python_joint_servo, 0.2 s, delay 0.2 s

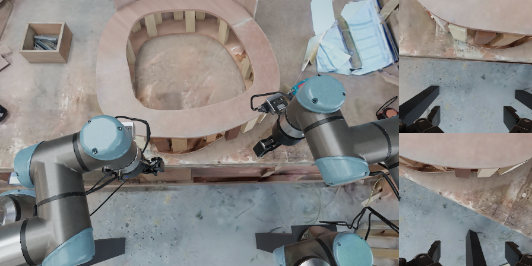R joints 102 -112 115 -92 -90 -193, 295 -254 281, -2 0 -100, 42 -91 -1, 87. L joints 17 -106 113 -97 -90 -257, 232 131 269, -1 0 -100, 5 -100 0, 87. Camera 80 -16 999, 34 -3 -94, -3 -100 2
right.servo_j([1.774, -1.948, 2.004, -1.606, -1.572, -3.370])
right.gripper.move(0.087)
left.servo_j([0.289, -1.845, 1.969, -1.691, -1.577, -4.477])
left.gripper.move(0.087)

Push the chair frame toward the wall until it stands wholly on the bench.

right.servo_j([1.775, -1.951, 2.002, -1.598, -1.571, -3.369])
right.gripper.move(0.088)
left.servo_j([0.287, -1.848, 1.964, -1.684, -1.578, -4.480])
